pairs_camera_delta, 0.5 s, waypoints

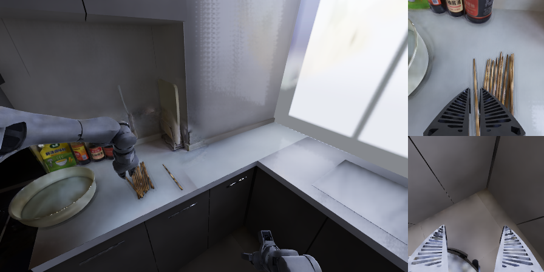R 241 553 765, -2 52 85, 100 -1 2, 118. L -388 199 831, -29 61 73, 76 -32 56, 20. Base. Camera 641, 1 -87 -49

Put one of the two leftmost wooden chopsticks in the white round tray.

R: position x=+0 y=+0 z=+0 | L: position x=-10 y=+7 z=+14 rotation rx=+0.4 ry=-2.3 rz=-1.0 grip=-1 | base forward=+0 left=+0 turn_left=+0.0
